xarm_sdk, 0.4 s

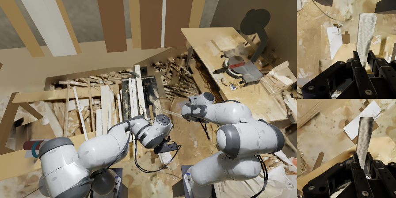R 398 -282 343, 9 16 -98, -86 51 0, 17. L 174 -47 418, -5 0 -100, -15 99 1, 20. Camera -144 38 1461, 54 -2 -84, -4 -100 0
right.set_servo_cartesian([398.1, -281.7, 343.4, 179.8, 10.4, -120.6])
right.set_gripper_position(169)
left.set_servo_cartesian([173.8, -47.2, 417.5, 179.7, -2.7, -171.3])
left.set_gripper_position(190)

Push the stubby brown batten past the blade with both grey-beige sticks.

right.set_servo_cartesian([394.1, -261.0, 321.6, 180.0, 11.1, -120.1])
right.set_gripper_position(0)
left.set_servo_cartesian([178.5, -43.0, 403.0, 179.6, -2.5, -171.2])
left.set_gripper_position(0)
